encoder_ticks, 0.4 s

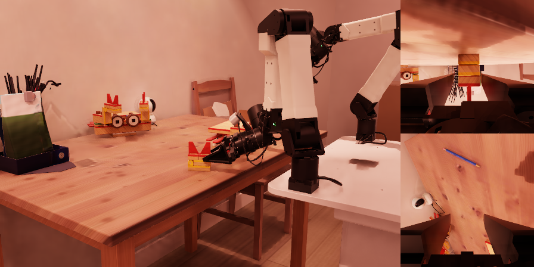R joints -10 59 51 -38 -12 -82, 307 -324 217, 70 9 -71, -71 26 -66, 46. L joints -38 103 15 45 -58 -39, 298 257 38, 82 43 -38, -46 89 1, 45. Camera -296 1139 334, 56 -80 -21, -82 -58 0
1937,2719,2632,1616,1912,1110,46,1619,3222,2218,2562,1388,1606,45

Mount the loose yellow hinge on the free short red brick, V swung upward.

1937,2719,2632,1616,1912,1110,46,1524,3105,2233,2303,1307,1450,45
